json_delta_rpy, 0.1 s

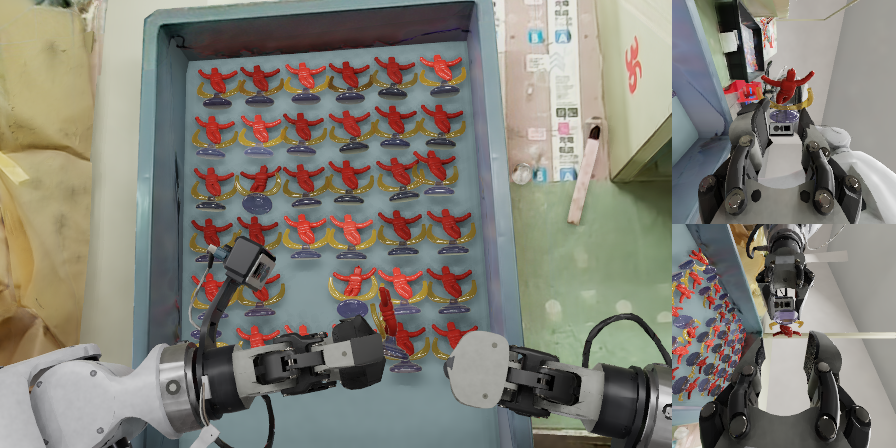R 312 -40 269, 21 98 -1, 1 0 100, 47. L 327 31 268, 20 -98 -1, 1 -1 100, 30. Camera 290 -6 897, 23 10 -97, 1 -99 -11

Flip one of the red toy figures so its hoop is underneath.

{"right": {"position": {"x": 0.1, "y": 1.0, "z": -0.1}, "grip": 0.38}, "left": {"grip": 0.21}}
